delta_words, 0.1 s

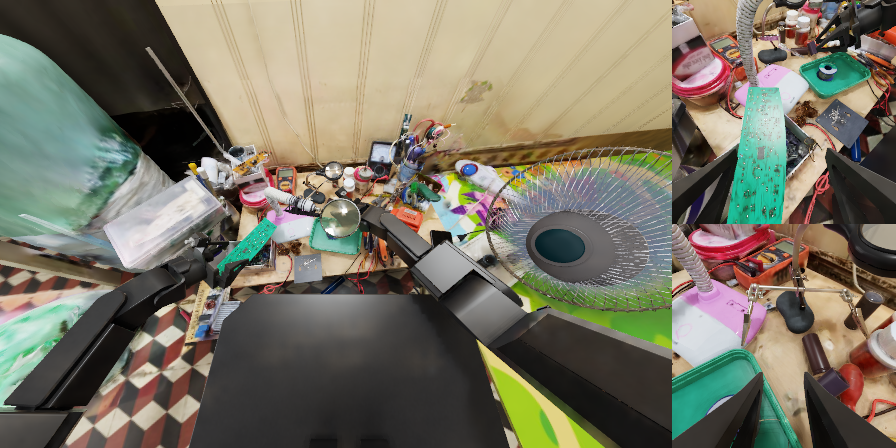R 0 575 388, -61 56 56, 66 -4 75, 37. L -286 497 192, 49 57 66, 80 0 -59, 85. Base. Camera 646, 0 87 50, 100 0 0

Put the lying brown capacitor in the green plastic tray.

R right 0 close 1 L right 0 open 1 B508494500
